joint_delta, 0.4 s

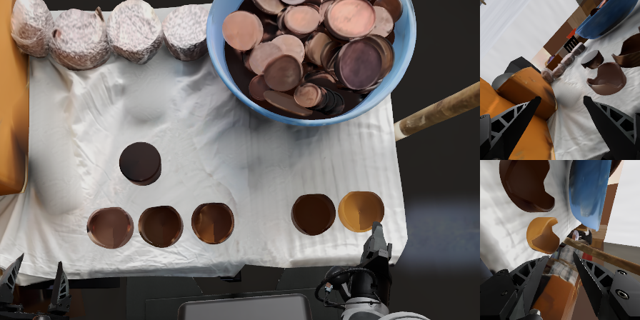R joints -165 -62 81 -137 -66 43 -12, 195 -272 92, 83 -32 -46, 45 -12 89, 48. L joints 163 -81 -123 -113 15 -43 -3, 178 375 122, 97 -9 -21, -21 -69 -69, 79. Camera 109 0 1067, 25 -2 -97, -6 -100 0

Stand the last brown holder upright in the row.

R471343556488851234371499 L500500500500500500500501
